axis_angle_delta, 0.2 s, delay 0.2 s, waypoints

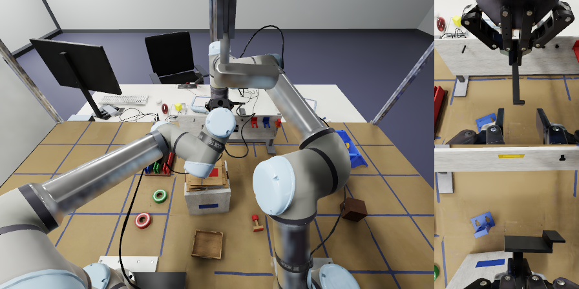R 618 -17 369, 0 0 -100, 0 -100 0, 10. L 508 -19 398, 70 0 -71, 0 -100 0, 35. Camera -70 -12 926, 68 1 -73, 0 -100 0

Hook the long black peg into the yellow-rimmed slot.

right position: 0.0 0.0 0.0; rotation: 0.89 -0.46 -0.01 0.1; gripper: 0.0
left position: 5.6 0.1 -2.9; rotation: 0.21 -0.96 -0.20 0.5
